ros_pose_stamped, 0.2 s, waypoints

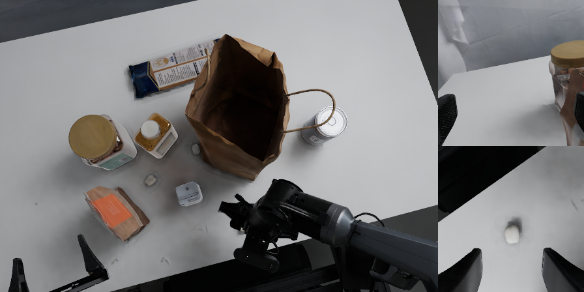R 123 -47 92, -20 16 -97, 58 82 2, 49. L 182 323 206, 98 13 -13, 9 -96 -25, 100. Camera 204 15 791, 16 -6 -99, -25 -97 2
right_pose: {position: {x: 0.1233, y: -0.0466, z: 0.0923}, orientation: {x: -0.299, y: -0.945, z: -0.049, w: 0.122}}
right_gripper: {position: 0.0488}
left_pose: {position: {x: 0.1823, y: 0.3234, z: 0.2060}, orientation: {x: -0.751, y: 0.047, z: -0.647, w: 0.127}}
left_gripper: {position: 0.0998}

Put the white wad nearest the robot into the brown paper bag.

right_pose: {position: {x: 0.1226, y: -0.0429, z: 0.0737}, orientation: {x: -0.268, y: -0.956, z: -0.033, w: 0.118}}
right_gripper: {position: 0.0477}
